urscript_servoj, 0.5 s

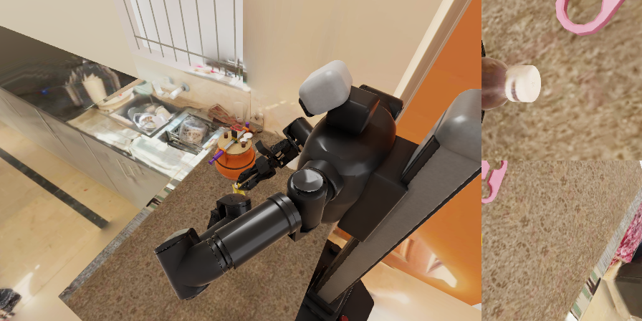R joints -8 -22 43 -143 -26 74 -3, 314 100 130, 43 66 -61, 84 -55 0, 23. L joints 92 106 39 -146 -26 71 -56, 233 352 20, 6 25 -97, -96 28 1, 41. Camera -93 565 987, 43 -50 -75, -76 -65 0
servoj([-0.1364, -0.3767, 0.7481, -2.4959, -0.4464, 1.2969, -0.0566]) # right
rq_move(192) # right
servoj([1.6129, 1.8515, 0.6843, -2.5502, -0.4525, 1.2351, -0.9818]) # left
rq_move(142) # left

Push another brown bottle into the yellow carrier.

rq_move(255) # right
servoj([1.3883, 1.4839, 0.6947, -2.6729, -0.3573, 0.9634, -1.0110]) # left
rq_move(255) # left
